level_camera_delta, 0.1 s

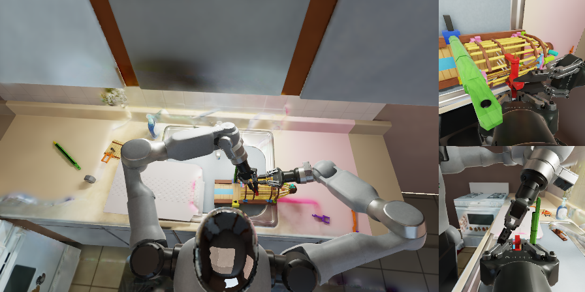R 168 1049 463, -96 29 1, 1 0 100, 16. L 172 1071 423, 45 77 -46, 86 -51 0, 13. Camera 1228, 1 85 52, 100 -1 0

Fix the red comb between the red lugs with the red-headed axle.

R500500499500500500503 L499501500500500500514
